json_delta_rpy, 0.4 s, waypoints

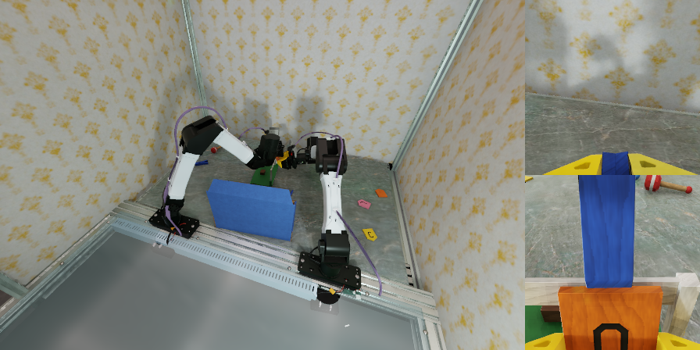R 478 -5 74, -9 97 -22, 100 9 0, 39. L 469 19 177, 99 8 -13, 10 -99 11, 10. Camera -395 -209 710, 73 25 -64, 32 -95 0

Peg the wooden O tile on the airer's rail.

{"right": {"rotation": {"roll": -0.2, "pitch": -0.1, "yaw": 0.1}, "grip": 0.36}, "left": {"position": {"x": 0.6, "y": -1.9, "z": -16.0}, "rotation": {"roll": -0.3, "pitch": 0.3, "yaw": 0.2}, "grip": 0.06}}
